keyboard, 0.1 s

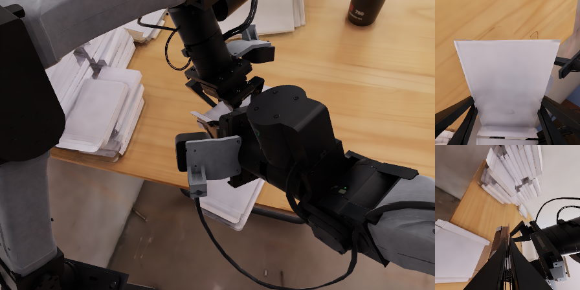R -45 401 239, -63 45 64, 5 -79 61, 6. L -16 444 298, 27 91 -32, 61 -42 -67, 86. Camera 558, -9 88 46, 100 10 0

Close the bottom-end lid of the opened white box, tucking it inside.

R> f1 s1 i1 q1 l1 x1 L> x3
